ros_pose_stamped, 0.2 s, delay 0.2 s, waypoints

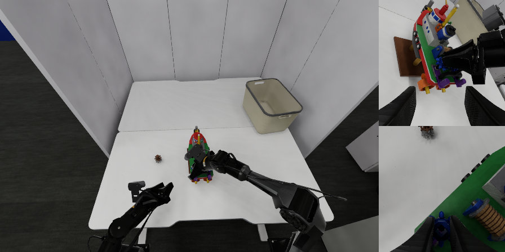R 331 50 192, 36 40 -84, 74 -67 0, 17. L 214 173 258, 74 -56 -37, -27 -75 60, 50. Camera -45 70 929, 65 0 -76, -3 -100 -3
right_pose: {position: {x: 0.3308, y: 0.0502, z: 0.1916}, orientation: {x: -0.877, y: -0.390, z: -0.255, w: 0.115}}
right_gripper: {position: 0.0174}
left_pose: {position: {x: 0.2136, y: 0.1734, z: 0.2580}, orientation: {x: 0.827, y: 0.023, z: 0.436, w: 0.353}}
left_gripper: {position: 0.0501}

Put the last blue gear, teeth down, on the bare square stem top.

right_pose: {position: {x: 0.3317, y: 0.0498, z: 0.1887}, orientation: {x: -0.864, y: -0.421, z: -0.249, w: 0.118}}
right_gripper: {position: 0.0000}
left_pose: {position: {x: 0.2131, y: 0.1727, z: 0.2578}, orientation: {x: 0.826, y: 0.024, z: 0.434, w: 0.360}}
left_gripper: {position: 0.0509}
